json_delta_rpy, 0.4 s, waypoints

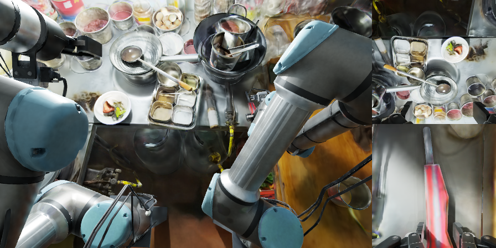R 475 -321 22, 18 -8 -98, 11 -99 10, 46. L 373 281 600, 46 0 -89, 1 100 1, 87. Camera 48 16 988, 38 2 -93, 3 -100 -1

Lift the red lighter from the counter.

{"right": {"position": {"x": -1.0, "y": 0.0, "z": 0.0}, "rotation": {"roll": 0.1, "pitch": 0.1, "yaw": 0.0}, "grip": 0.06}}
